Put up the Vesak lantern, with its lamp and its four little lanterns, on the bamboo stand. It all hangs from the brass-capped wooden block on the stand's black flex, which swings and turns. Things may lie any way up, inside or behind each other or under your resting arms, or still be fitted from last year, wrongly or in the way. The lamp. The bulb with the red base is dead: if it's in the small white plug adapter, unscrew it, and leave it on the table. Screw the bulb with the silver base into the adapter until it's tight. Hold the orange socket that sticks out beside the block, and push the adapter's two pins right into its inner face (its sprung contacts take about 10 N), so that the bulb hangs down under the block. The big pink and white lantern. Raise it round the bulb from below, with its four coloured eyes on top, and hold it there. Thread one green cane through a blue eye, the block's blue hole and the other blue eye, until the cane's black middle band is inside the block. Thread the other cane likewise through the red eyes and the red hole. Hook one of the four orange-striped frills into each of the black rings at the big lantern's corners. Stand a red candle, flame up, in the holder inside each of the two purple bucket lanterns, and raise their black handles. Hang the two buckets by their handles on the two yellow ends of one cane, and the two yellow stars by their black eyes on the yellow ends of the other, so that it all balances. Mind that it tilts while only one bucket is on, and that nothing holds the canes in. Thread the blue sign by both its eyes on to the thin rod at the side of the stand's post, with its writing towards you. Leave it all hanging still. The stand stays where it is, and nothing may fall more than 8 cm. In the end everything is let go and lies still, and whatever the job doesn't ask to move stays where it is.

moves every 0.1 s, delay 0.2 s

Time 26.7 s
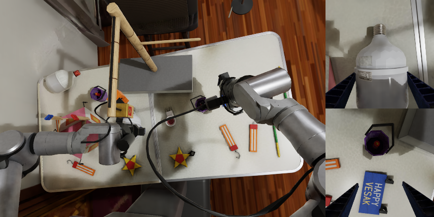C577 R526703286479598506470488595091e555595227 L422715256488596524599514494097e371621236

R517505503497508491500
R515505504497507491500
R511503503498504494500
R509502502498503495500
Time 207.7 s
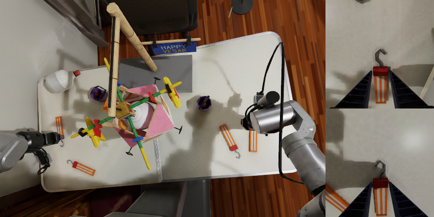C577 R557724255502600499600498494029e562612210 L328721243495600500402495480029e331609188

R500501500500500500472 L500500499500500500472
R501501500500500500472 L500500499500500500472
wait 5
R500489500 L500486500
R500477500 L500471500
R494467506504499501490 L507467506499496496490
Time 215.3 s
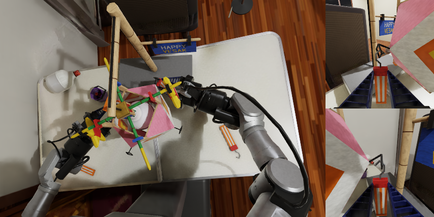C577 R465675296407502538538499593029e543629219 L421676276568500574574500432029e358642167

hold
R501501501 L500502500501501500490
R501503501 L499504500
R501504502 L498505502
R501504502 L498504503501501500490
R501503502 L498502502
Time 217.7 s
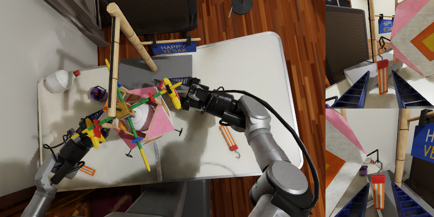C577 R473677293407501538538500593047e545629217 L412678268569499572572500431047e356639162

R522504488498502498500 L477508479497509510500
R517504489 L480507484498507509500
R515506485497503497500 L484508485497507509500
R520508480495506495500 L482509482496509512500
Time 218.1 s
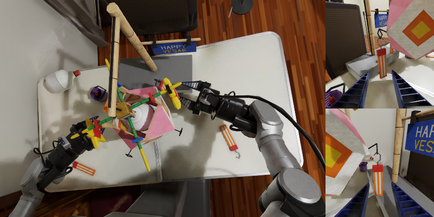C577 R481679290408504539540501592047e551627212 L404680261574508567566505425047e349633161

R518508480496505495500 L484507486497508510500
R515507479496505495500 L484506486498508509500
R519509477494507494500 L481509483497509511500
R516508478495505496500 L483508486497507510500
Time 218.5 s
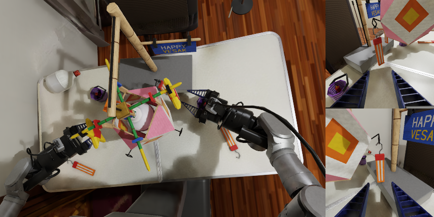C577 R490683281413515548549503587047e560622202 L397684254580523556555512417047e341624163

R515508478495505496500 L483508486497508510500e484477509
R520510477494507494500 L481508483496510512500e483474511
R516508479495506495500 L483508486497508510500
R515507479495506495500 L484507485497508509500
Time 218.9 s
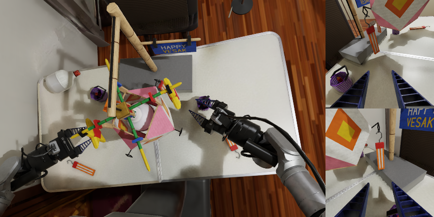C577 R498687272419525554557506582047e566616193 L389687249581538545543515411047e335616166

R519510477494507494500 L480509482496509511500
R516509479495505495500 L483508485497508510500
R516508479495505495500 L484508484497508510500
R520510477495507494500 L481509481496509511500
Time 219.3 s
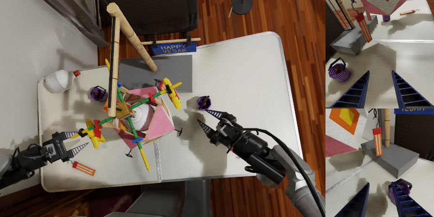C577 R504691265426534557563507577047e570611185 L383689244580549536532517407047e331609169

R516509479495506495500 L484507484497508509500
R516508479495506495500 L484508484496508509500
R520509478495507494500 L480510482496510512500
R517509479495506495500 L483507486497508510500
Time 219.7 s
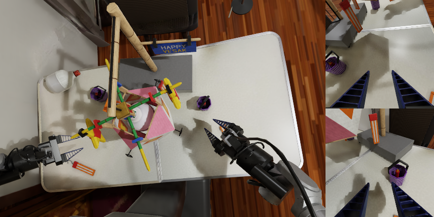C577 R511695257434544561570507571047e572606177 L376693238575561525519517403047e329602172

R517508480495506495500 L484506486497508509500
R520509477494507494500 L480508482496509511500
R516509479495505495500 L483507485497508510500e496482511
R516508480495505495500 L483507485497508510500e497483512
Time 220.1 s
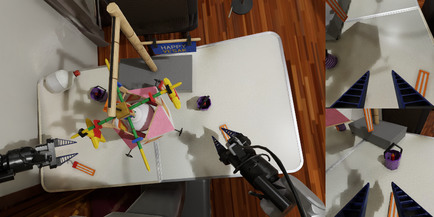C577 R519699248445554563578506563047e572602170 L368696231567573513504514401047e327596176

R521510478494507493500 L481508482496509511500
R517508480495506495500 L484506486497508509500
R516508480495506495500 L484506486497508509500
R520510477494507494500 L479508484496509512500
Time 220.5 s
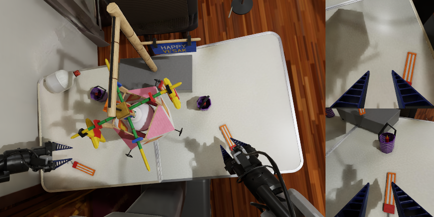C577 R527703239454563563583504556047e571599162 L361699226557582503491510401047e326590180

R516508480495506495500 L483506486497508510500
R515507483496506495500 L485505488498507508500
R514506484497505496500 L484506487497507508500
R513506485497505496500 L486505488497507508500
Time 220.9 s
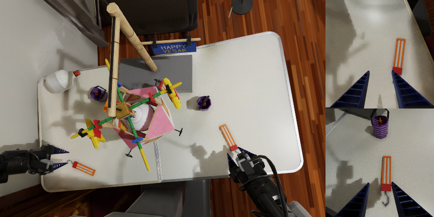C577 R534707231465571562588501548047e569598155 L354702220545589494479504402047e326586182

R511505488497504496500 L489503491498506506500
R507503491498502498500 L490503492498505505500
R505502494498501499500 L491503493498504505500
R505502495499501498500 L493502494499503504500
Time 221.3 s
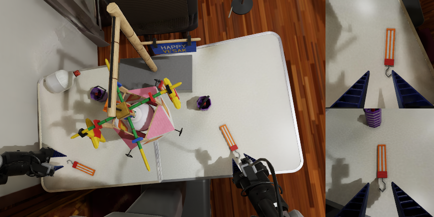C577 R538709226472575560590499543047e567598150 L348704216536593488471499404047e326584183

R505502496499502498500 L494501495499503504500
R502501497 L493502494499502503500
R502500498 L495501495499502503500
R502501497499501499500 L494502495499502503500
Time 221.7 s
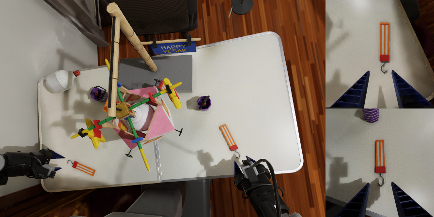C577 R540710224475576560591498542047e566598148 L346704214531594486468497405047e326584184

R504502496 L495501496499503503500
L496501498
L498500499
L498500499
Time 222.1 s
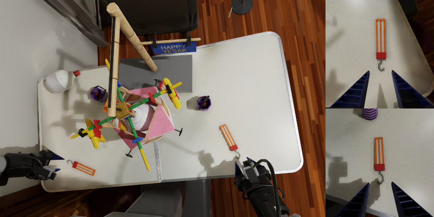C577 R541711223476577559591498541047e566598147 L345705213527595485466495406047e326583184

L498500499
L498500499
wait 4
R497509507 L503511497
R494517514 L507522495499500500500
R492520516 L510525494
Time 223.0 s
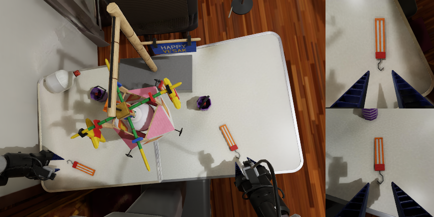C577 R541712224476577559591497541047e565600148 L344707213526595484465494407047e327586184

R493517513 L507520498499500500500
R496511508 L505513498
R496509507 L505511499
R496509506 L503511498
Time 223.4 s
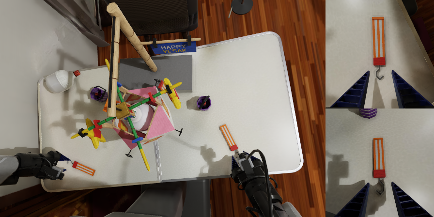C577 R539718229476577559591497541047e565607151 L347715211526595482465492407047e327594183

R496508506 L504510498
R498505503 L502506499
R498505503 L502505500
R497505503 L502505500
